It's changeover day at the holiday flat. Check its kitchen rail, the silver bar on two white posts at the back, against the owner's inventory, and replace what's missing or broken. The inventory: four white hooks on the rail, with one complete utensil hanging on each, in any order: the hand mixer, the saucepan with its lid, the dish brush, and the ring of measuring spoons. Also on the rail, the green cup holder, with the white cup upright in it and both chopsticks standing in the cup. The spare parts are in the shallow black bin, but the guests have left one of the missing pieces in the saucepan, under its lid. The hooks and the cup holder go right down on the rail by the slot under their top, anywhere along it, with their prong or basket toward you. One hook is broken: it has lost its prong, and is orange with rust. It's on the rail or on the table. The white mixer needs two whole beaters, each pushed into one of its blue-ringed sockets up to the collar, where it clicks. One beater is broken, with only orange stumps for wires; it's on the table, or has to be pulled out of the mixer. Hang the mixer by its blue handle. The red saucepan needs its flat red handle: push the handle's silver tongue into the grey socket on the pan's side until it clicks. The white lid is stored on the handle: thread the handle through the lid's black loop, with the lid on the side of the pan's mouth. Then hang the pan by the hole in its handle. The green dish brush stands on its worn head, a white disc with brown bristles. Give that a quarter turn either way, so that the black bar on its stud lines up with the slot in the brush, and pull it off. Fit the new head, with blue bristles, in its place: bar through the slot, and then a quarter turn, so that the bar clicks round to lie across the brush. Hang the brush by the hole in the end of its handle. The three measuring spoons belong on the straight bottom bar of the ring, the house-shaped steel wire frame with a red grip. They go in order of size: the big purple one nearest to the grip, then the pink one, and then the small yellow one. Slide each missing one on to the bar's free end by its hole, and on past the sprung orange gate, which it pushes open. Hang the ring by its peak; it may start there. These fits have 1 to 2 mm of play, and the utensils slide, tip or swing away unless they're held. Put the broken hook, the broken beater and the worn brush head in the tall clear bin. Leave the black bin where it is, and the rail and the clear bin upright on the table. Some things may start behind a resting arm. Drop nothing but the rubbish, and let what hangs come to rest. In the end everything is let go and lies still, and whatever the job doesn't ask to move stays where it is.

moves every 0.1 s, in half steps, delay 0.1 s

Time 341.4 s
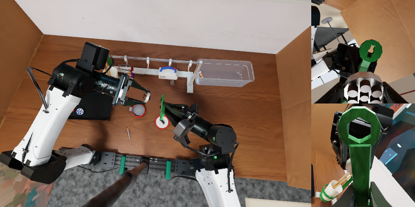C570 R510619296416490554547436561013 L497619302592535482534452581036

R591544504420560527490 L576654501498514540490
R593554489422564529490 L578676501492512549490
R588564470426564529490 L579662511500508548490
R582572458430564527490 L582648513504506546490
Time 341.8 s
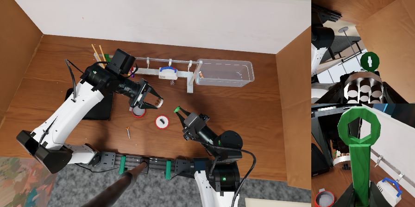C570 R525633294439517577573476563013 L511642302581551473551460576036

R565560464448552523490 L582648513504506548490
R548542473465540517490 L582648513504506548490
R525522488481524512490 L582646515506506546490
R510508495491512509490 L580646513504508546490
